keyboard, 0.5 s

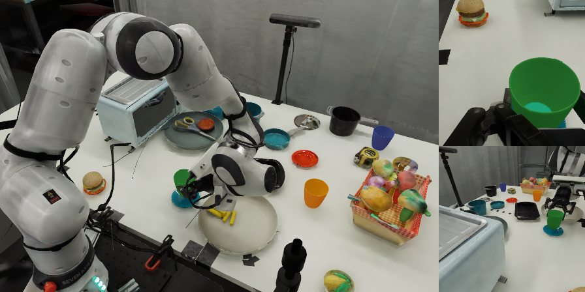R -110 808 776, -71 52 48, 54 -3 84, 67. Camera 891, 0 64 76, 100 0 0

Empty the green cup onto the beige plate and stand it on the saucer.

> f7 x40
